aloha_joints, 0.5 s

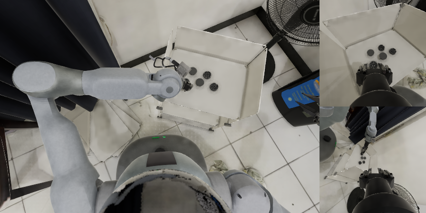R joints -128 40 144 112 46 15 -85, 257 -431 776, 74 51 -45, 56 -9 82, 30. L joints -42 -70 72 -109 -141 32 -52, 443 -135 502, 37 -37 -85, -71 -71 0, 52. Camera 136 5 1243, 24 -1 -97, -4 -100 0
[-0.732, -1.217, 1.253, -1.901, -2.459, 0.553, -0.904, 0.54, -2.235, 0.704, 2.521, 1.951, 0.805, 0.265, -1.483, 0.31]

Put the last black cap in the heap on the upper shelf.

[-0.890, -1.133, 1.235, -2.124, -2.658, 0.520, -0.972, 0.54, -2.235, 0.704, 2.521, 1.951, 0.805, 0.265, -1.483, 0.31]
